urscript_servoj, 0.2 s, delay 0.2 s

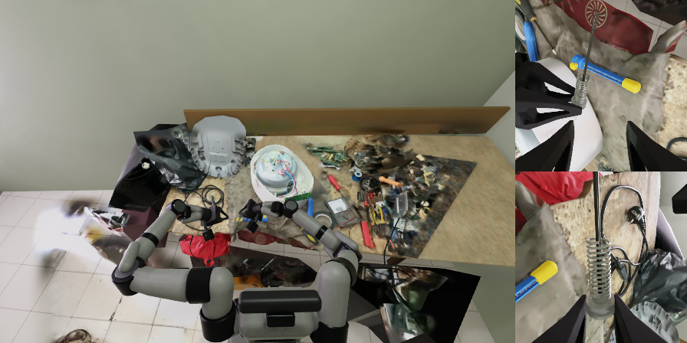R joints -34 28 -46 -101 -44 -30 -41, 454 112 126, 15 76 -63, 17 60 78, 20. L joints -49 74 -51 -103 -57 -56 -1, 407 195 165, 18 -66 -73, 1 74 -67, 41. Camera -95 52 1135, 63 -2 -78, -2 -100 0
servoj([-0.5906, 0.4853, -0.7990, -1.7550, -0.7737, -0.5283, -0.7242]) # right
rq_move(197) # right
servoj([-0.8510, 1.2903, -0.8879, -1.8004, -0.9884, -0.9706, -0.0238]) # left
rq_move(139) # left

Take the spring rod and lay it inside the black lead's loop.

servoj([-0.5971, 0.4230, -0.7764, -1.6743, -0.8218, -0.6170, -0.6652]) # right
rq_move(255) # right
servoj([-0.7749, 1.1595, -0.7584, -1.7376, -1.2902, -1.0838, 0.2341]) # left
rq_move(149) # left
